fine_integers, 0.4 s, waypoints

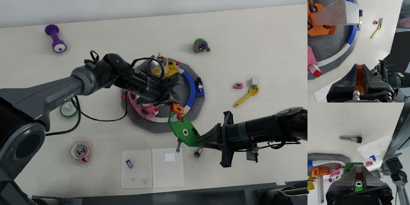R 166 -123 82, 3 76 -64, -92 28 28, 10. L 283 -52 119, -5 -71 -70, 1 -70 71, 12. Camera 2 0 695, 43 2 -90, -4 -100 -4
16617,-12279,8178,-13445,20794,9374,996,28253,-5172,11913,23455,-109,-579,1170

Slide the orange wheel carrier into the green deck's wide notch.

16598,-12261,8191,-13430,20792,9419,0,28063,-5269,12037,23356,-282,-1016,0
